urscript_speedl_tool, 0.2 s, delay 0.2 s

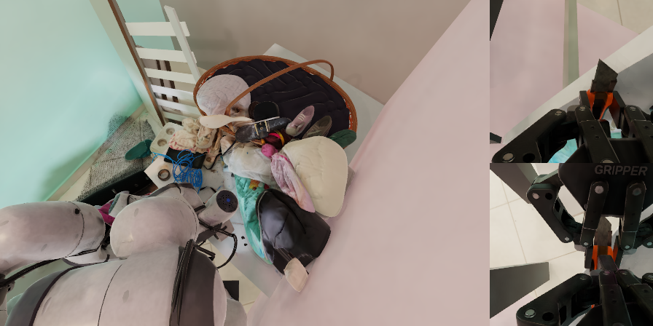R -184 932 171, -39 92 -5, 6 8 99, 0. L -196 957 171, 63 77 -10, 15 0 99, 26. Camera 975, 0 90 44, 100 0 0

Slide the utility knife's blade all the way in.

speedl(in_tool([0.000, 0.000, 0.000, 0.00, 0.00, 0.00]), a=5) # right
rq_move(255) # right
speedl(in_tool([0.000, 0.000, 0.000, 0.00, 0.00, 0.00]), a=5) # left
rq_move(254) # left
